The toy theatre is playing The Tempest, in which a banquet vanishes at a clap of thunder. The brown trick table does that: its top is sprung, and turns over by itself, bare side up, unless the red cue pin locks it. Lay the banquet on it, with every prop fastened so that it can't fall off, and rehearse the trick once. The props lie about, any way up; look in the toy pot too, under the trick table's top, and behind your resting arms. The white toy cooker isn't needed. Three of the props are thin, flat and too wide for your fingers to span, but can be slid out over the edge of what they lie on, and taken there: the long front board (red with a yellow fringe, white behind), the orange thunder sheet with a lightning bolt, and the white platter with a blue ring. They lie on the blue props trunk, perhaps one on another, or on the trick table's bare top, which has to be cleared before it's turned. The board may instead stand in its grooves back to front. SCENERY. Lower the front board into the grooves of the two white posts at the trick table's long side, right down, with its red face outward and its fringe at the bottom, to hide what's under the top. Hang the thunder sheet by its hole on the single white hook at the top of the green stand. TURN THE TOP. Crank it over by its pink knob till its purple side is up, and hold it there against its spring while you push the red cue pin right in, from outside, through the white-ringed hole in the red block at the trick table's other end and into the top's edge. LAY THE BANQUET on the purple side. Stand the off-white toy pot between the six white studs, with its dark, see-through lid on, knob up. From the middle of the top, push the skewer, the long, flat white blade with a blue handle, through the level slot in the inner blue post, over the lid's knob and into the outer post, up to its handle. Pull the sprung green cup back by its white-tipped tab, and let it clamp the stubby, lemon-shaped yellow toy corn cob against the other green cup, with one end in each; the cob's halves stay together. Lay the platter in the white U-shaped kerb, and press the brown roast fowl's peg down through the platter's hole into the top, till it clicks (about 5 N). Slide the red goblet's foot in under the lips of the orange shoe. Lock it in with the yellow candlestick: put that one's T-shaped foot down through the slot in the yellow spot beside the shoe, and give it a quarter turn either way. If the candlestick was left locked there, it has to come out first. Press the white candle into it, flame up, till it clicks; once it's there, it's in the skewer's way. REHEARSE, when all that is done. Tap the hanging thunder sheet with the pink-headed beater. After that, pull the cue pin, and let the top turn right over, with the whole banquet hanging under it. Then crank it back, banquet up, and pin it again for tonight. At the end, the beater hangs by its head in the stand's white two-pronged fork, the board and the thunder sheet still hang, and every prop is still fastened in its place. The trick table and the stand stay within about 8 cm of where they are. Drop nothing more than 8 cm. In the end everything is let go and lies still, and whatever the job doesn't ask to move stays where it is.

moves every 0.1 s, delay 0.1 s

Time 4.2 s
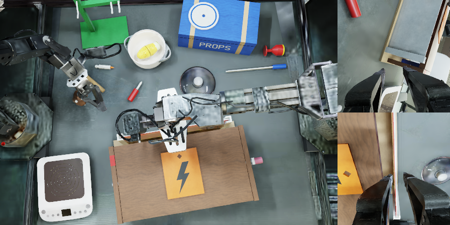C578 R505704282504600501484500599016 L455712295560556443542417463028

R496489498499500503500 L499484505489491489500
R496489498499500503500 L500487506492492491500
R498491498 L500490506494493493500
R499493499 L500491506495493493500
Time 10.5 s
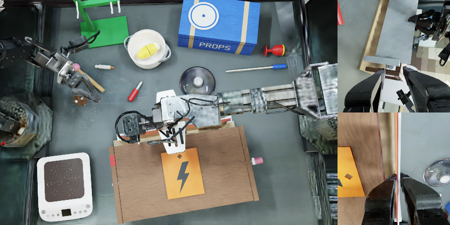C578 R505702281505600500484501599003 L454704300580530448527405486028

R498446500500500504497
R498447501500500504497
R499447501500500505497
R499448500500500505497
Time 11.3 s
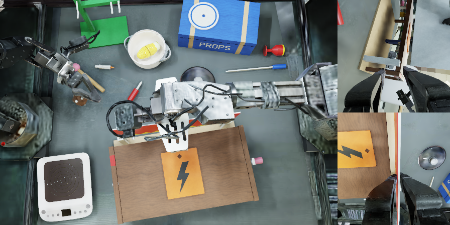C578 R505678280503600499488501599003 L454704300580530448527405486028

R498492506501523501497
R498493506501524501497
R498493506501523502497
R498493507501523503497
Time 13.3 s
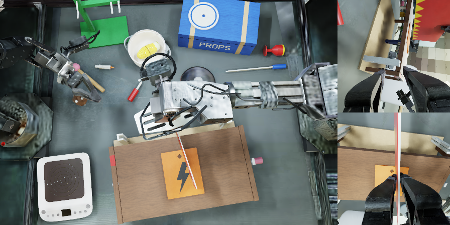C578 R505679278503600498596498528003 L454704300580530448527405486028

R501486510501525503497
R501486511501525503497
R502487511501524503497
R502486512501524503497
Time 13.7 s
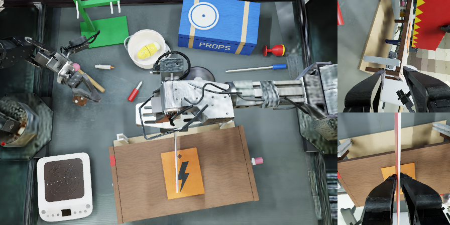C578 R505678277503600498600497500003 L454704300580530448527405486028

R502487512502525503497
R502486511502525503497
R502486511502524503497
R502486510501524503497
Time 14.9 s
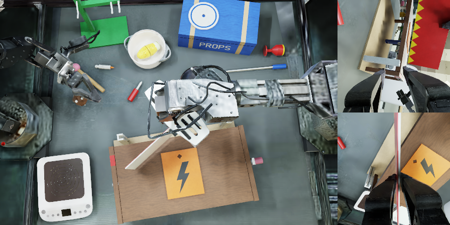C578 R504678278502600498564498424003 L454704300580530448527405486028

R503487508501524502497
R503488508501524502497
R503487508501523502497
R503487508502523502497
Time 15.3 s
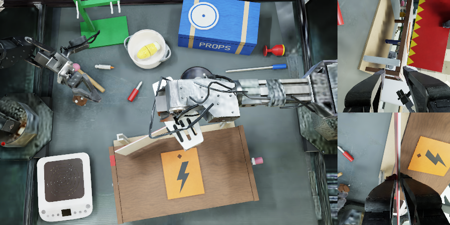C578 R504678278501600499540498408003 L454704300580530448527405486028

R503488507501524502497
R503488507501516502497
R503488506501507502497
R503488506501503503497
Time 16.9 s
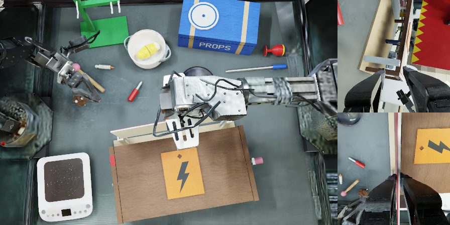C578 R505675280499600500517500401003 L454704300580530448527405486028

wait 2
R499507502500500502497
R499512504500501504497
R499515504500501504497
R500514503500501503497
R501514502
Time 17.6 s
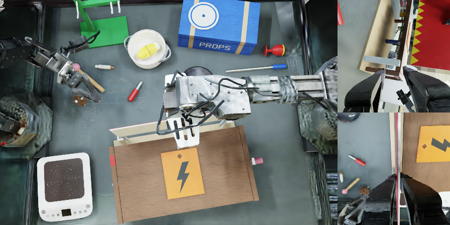C578 R504678281494600500516501401003 L454704300580530448527405486028

R501513501
R502513500
R501513500
R501511500
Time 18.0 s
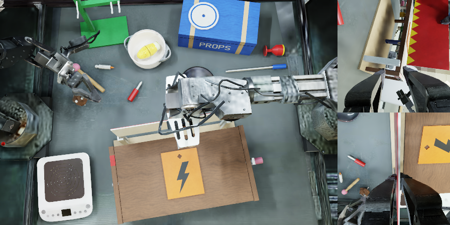C578 R504681281493600499516501401003 L454704300580530448527405486028

R502508500
R502505500
R501504500
R501504500
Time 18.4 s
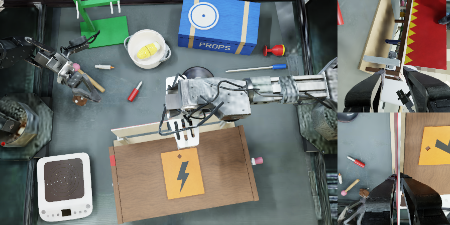C578 R504682281493600499516501401003 L454704300580530448527405486028

R502505500
R501504501
R501502500
hold
hold
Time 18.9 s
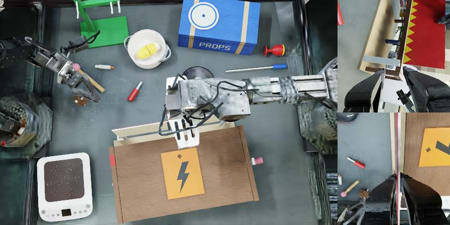C578 R504683281493600500516501401003 L454704300580530448527405486028

R500504500
R500507500500500499497
R500506500
R500507500
R500509500
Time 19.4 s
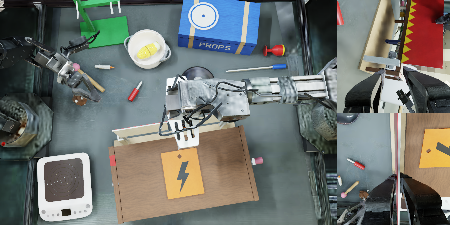C578 R504684281494600500516501401003 L454704300580530448527405486028

R499509500
R499509500
R500511500
R500509500
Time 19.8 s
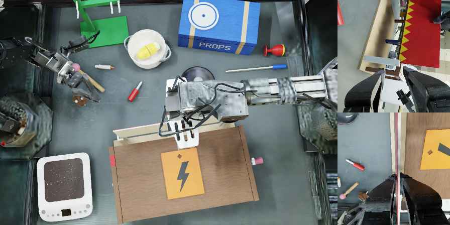C578 R504686281494600500516501401003 L454704300580530448527405486028

R500510500
R500510500
R500510500
R500509499
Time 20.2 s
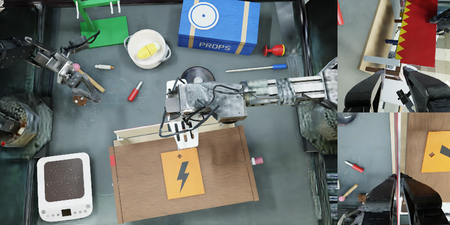C578 R504689281494600500516501401003 L454704300580530448527405486028

R500510500
R500509499
R500510500
R499510500
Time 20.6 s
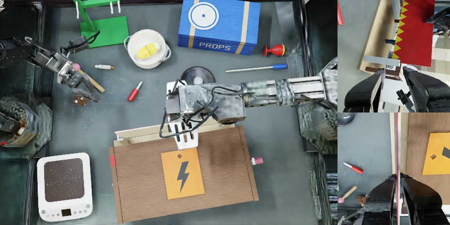C578 R504691281494600500516501401003 L454704300580530448527405486028

R500510500
R500510500
R500511500
R500510500
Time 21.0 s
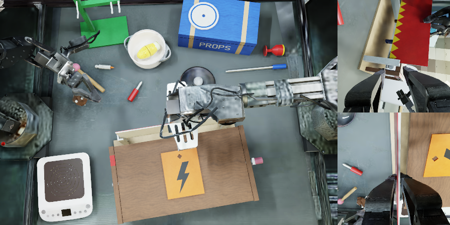C578 R504693281493600500516501401003 L454704300580530448527405486028

R500512500
R500512500
R500512499
R500513500
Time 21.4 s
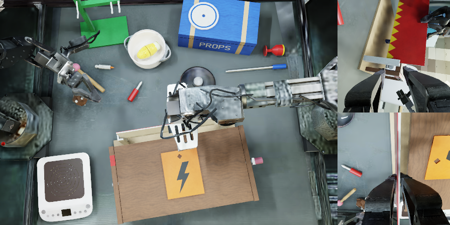C578 R504696281493600500516501401003 L454704300580530448527405486028

R500513499
R500513499
R500514500
R500515500
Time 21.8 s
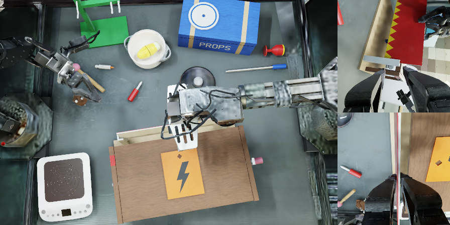C578 R504698281493600499516501401003 L454704300580530448527405486028

R500515500
R500516500
R500517499
R501516499
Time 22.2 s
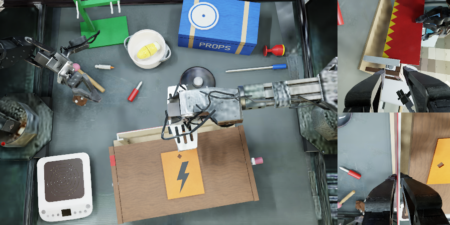C578 R504699281492600499516501401003 L454704300580530448527405486028

R500516500
R500517500
R501517499
R500516499
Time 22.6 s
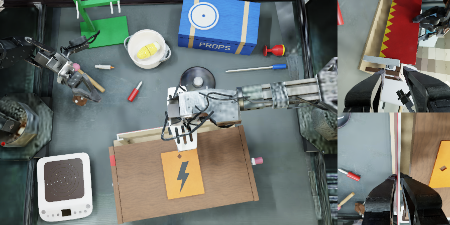C578 R504702281492600499516501401003 L454704300580530448527405486028

R501517499
R501517499
R501517499
R500517500
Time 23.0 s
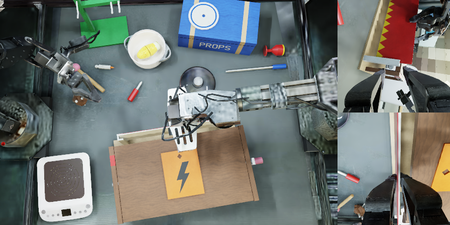C578 R504704281492600499516501401003 L454704300580530448527405486027

R500516499
R501517499
R501517499
R501516499
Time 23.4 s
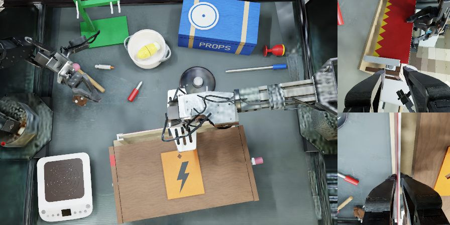C578 R504707281492600499516501401003 L454704300580530448527405486027

R501516499
R501517499
R501517499
R501514500
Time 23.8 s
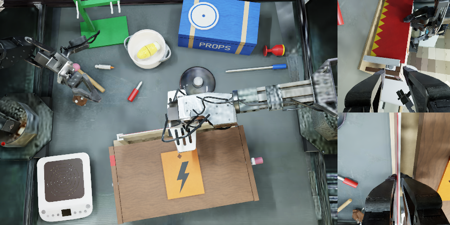C578 R504709281492600499516501401003 L454704300580530448527405486027

R501511499
R501510499
R501510500
R501507499
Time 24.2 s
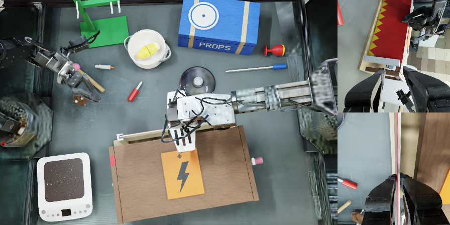C578 R504711281493600500516501401003 L454704300580530448527405486027

R501504499
R501502499
hold
hold
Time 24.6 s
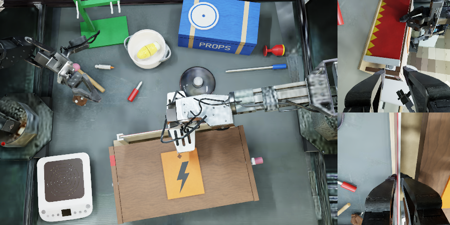C578 R504712281494600500516501401003 L454704300580530448527405486027

hold
R500500500500500500514
R500500499500500500509
R500500500500500500505
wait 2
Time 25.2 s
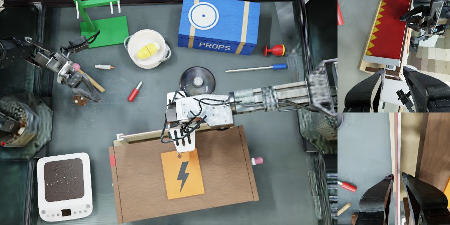C578 R504712281494600500516501401012 L454704300580530448527405486027

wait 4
R501494500
R501488500
R501477500
R499466501
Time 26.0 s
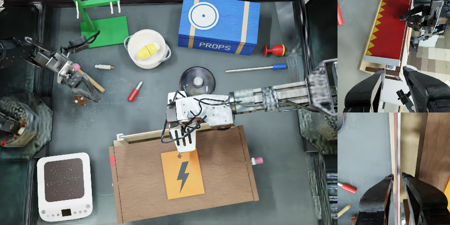C578 R505712281496600500516500401012 L454704300580530448527405486027

R498464491501492502540
R498468482501484502540
R500473475502478501537
R501475462500475501518
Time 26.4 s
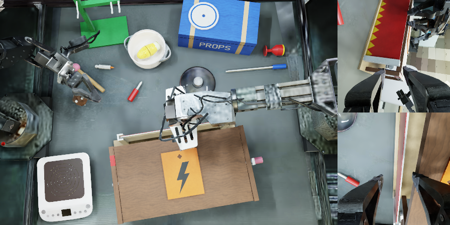C578 R505705283498600503525504403049 L454704300580530448527405486027

R503477451499473500508
R502477454500474501500
R501479470502477500500
R500482478502478500500
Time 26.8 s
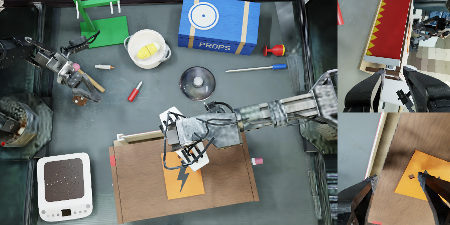C578 R508700268499600502554502416062 L454704300580530448527405486027

R500486477502478500500
R501490474502478500500
R501491474502477500500
R501493475503477499500
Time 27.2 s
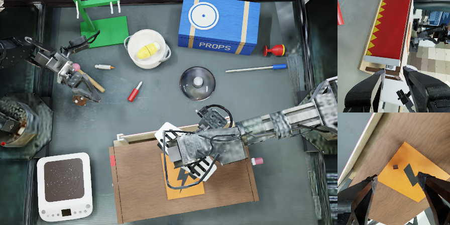C578 R509697260500600504575503434062 L454704300580530448527405486027

R500494475503477499500
R500495475503478499500
R500496474502478500500
R500498475502478500500
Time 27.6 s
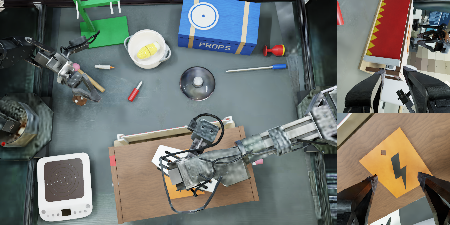C578 R510696252501600508591503458062 L454704300580530448527405486027

R500499474502477500500
R501500474503477500500
R501500476502479500500
R500500480502482500500
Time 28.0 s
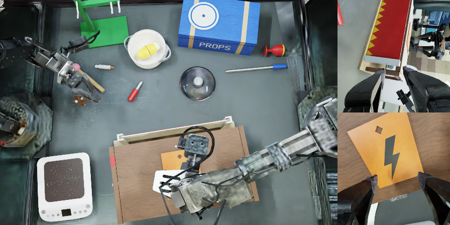C578 R512697243500599510599501485062 L454704300580530448527405486027

R499499484502485500500
R498497490501491501500
R498497491500493501500
R497497492500493501500
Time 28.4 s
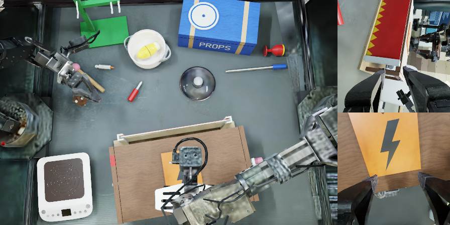C578 R512699238500599512600500502062 L454704300580530448527405486027

R498497491501492501500
R499497490501492501500
R499497489501492501500
R498497490500492501500
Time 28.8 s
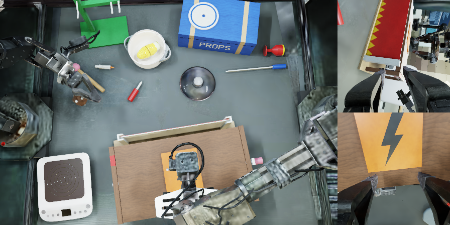C578 R513700236500599513599499511062 L454704300580530448527405486027

R497495494500495502500
R497495497500498502500
R497495498
R497495498
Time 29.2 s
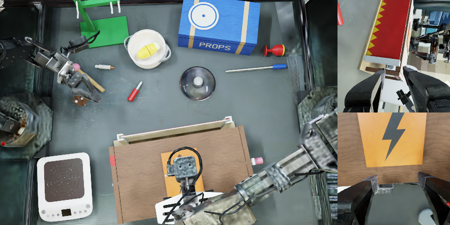C578 R513700234500599514599498515062 L454704300580530448527405486027

R497495498
R497494498
R497495499
R499497499
R500498500
hold
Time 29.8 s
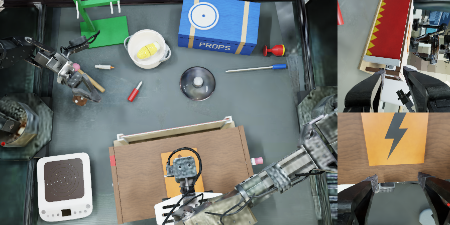C578 R512699234498599514599500516062 L454704300580530448527405486027

R500498500
R500498500
hold
R500505499
R500510498
R501513499
R502515499
R503515500
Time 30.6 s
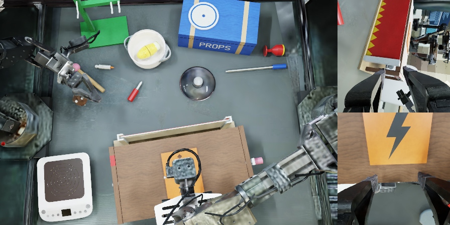C578 R512701233497599513599501517062 L454704300580530448527405486027

R503511500
R503511501
R503513501
R502515501
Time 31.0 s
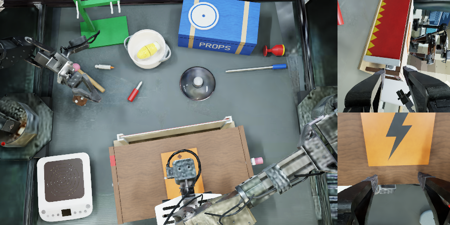C578 R512703233497599513599501517062 L454704300580530448527405486027

R503513501
R503511501
R503509501
R503509501
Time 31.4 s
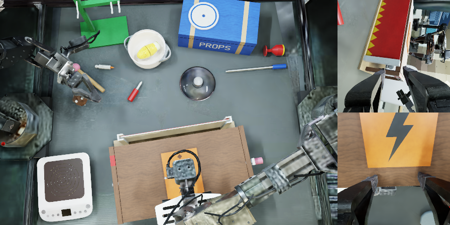C578 R512704233496599512599502517062 L454704300580530448527405486027

R503509502
R503509501
R502506502
R501505501
